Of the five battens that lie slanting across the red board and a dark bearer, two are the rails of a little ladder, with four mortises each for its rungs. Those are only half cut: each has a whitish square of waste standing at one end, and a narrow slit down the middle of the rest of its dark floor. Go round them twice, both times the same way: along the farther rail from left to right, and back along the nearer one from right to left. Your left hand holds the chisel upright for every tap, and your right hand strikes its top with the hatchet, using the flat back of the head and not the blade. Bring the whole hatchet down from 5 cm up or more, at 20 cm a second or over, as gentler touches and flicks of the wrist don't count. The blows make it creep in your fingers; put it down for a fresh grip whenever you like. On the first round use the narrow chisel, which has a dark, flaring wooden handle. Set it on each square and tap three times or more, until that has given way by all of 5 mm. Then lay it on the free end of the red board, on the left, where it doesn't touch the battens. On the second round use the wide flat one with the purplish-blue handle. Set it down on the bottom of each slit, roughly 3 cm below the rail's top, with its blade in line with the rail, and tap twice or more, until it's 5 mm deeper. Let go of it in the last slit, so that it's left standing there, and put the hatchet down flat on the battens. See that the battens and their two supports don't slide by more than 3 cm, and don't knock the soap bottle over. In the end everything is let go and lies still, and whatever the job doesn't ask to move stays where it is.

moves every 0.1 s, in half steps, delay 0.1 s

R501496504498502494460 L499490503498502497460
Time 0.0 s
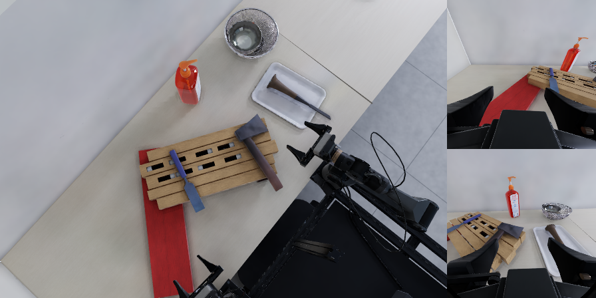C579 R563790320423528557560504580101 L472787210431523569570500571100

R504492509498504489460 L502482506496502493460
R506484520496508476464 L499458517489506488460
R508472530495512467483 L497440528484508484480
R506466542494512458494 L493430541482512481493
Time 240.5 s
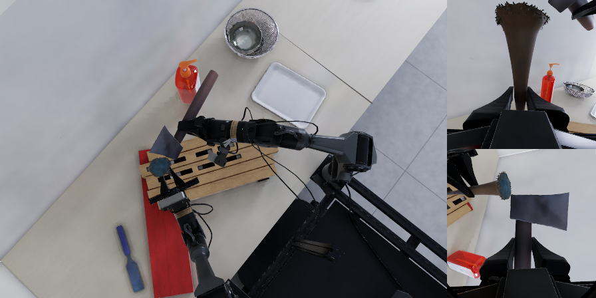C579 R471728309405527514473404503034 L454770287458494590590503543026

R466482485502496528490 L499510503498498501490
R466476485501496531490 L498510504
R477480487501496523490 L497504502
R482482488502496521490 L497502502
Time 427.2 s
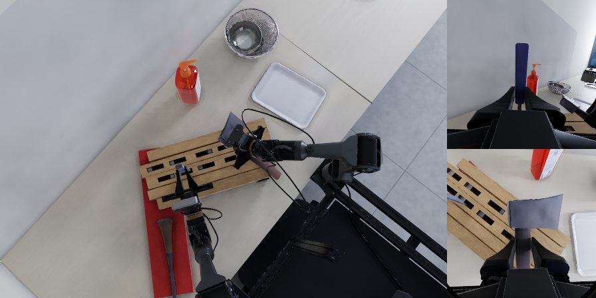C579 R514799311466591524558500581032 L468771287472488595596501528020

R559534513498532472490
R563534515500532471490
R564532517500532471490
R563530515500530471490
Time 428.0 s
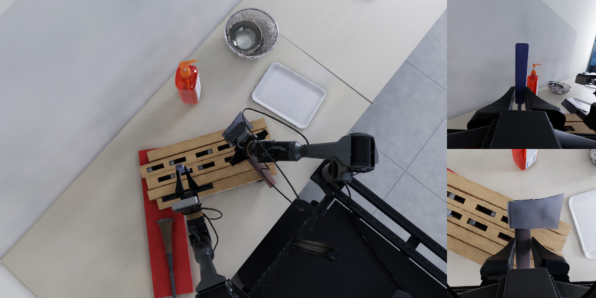C579 R516802312475593526574501567032 L468771287472488595596501528020

R558522511504512473490
R557522513504510473490
R557522513502510474490
R553520510502508474490
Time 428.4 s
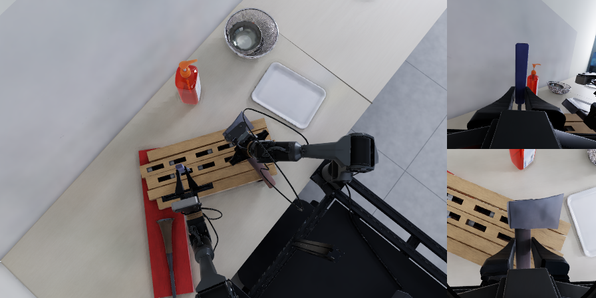C579 R517802312476593527576501565032 L468771287472488595596501528020

R547518509502506477490
R539514505502504482490
R529510504501502487490
R517506503500502493490
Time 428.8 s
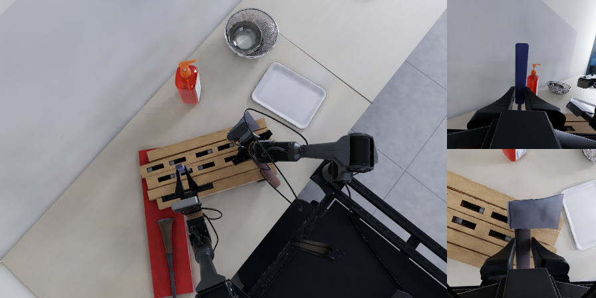C579 R522804313484595528577494563032 L468771287472488595596501528020

R508502502
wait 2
R501504502
R501510502
R501522502
R503534501
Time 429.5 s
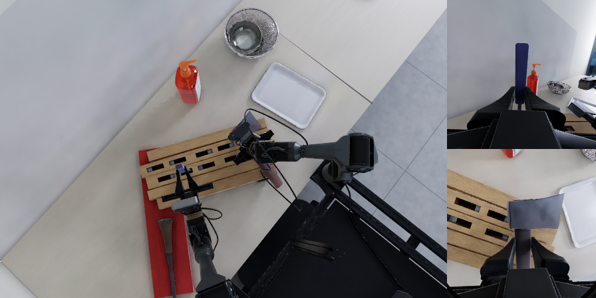C579 R523804313486595528577493563032 L468771287472488595596501528020

R501542502
R501548502
R500542500
R502536499
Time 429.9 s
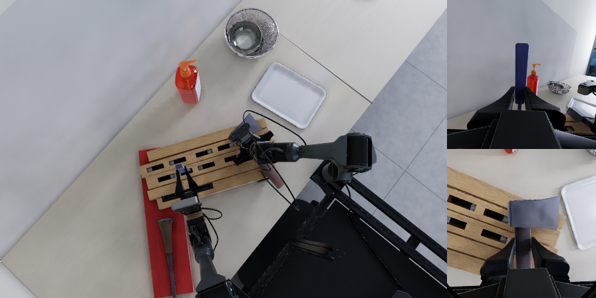C579 R523809313486595528577493563032 L468771287472488595596501528020

R502524499
R502518499
R502514499
R502512499
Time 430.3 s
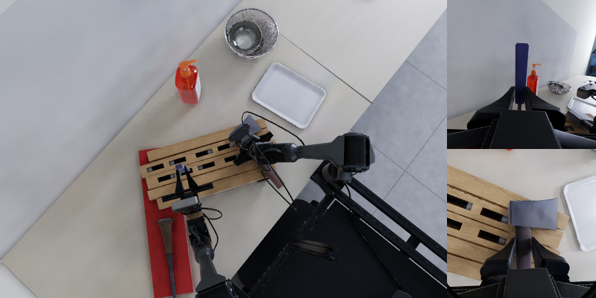C579 R523811313486595529577493563032 L468771287472488595596501528020

R502512499501500497525
R502512499501500497525
R502510499501500497521
R501512494
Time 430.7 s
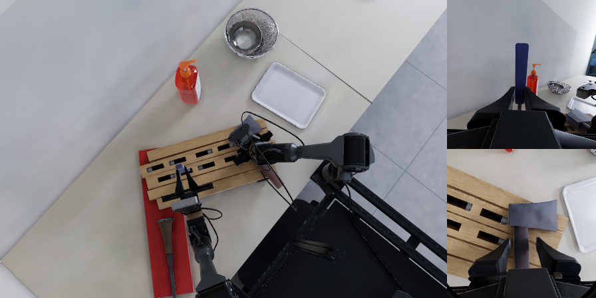C579 R523811314486594530577492564054 L468771287472488595596501528020

R503512493
R503510493
R504510495
R505502497
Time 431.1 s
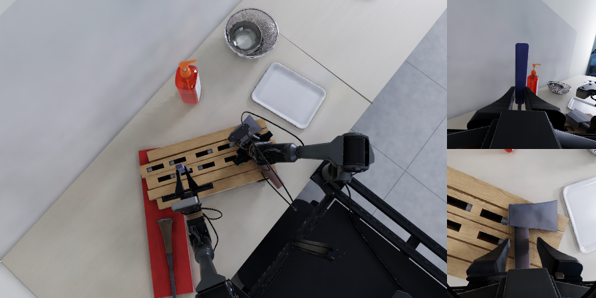C579 R523811314486594530577492563056 L468771287472488595596501528020

R503494498
R505470497
R506448498
R507424500501502497500
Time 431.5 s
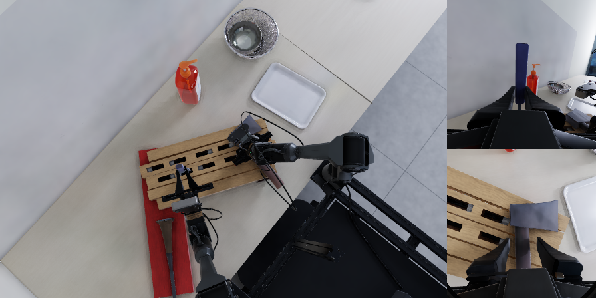C579 R522810314486595529577492563056 L468771287472488595596501528020

R509412499
R518420488502506503500
R525430476504510509500
R525454476505512511500
